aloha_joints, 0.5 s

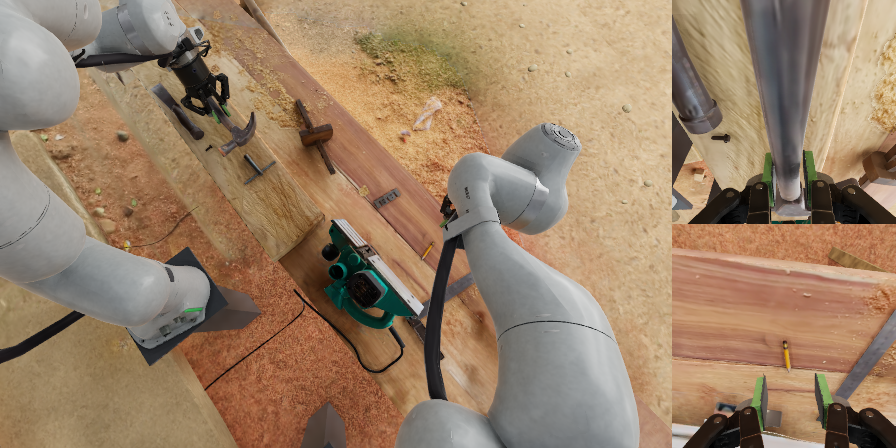R joints 8 50 22 -71 -12 105 19, 633 -29 106, -23 -1 -97, 16 -99 -3, 46. L joints 30 15 16 -126 -23 122 -27, 372 615 119, 1 -36 -93, 100 1 1, 27. Camera 262 -10 878, 19 22 -96, 76 -64 0
[0.528, 0.260, 0.288, -2.194, -0.408, 2.131, -0.479, 0.31, 0.134, 0.871, 0.378, -1.246, -0.208, 1.838, 0.339, 0.53]

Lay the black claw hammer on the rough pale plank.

[0.550, 0.387, 0.283, -2.122, -0.438, 2.140, -0.421, 0.00, 0.153, 0.899, 0.370, -1.253, -0.238, 1.830, 0.318, 0.52]
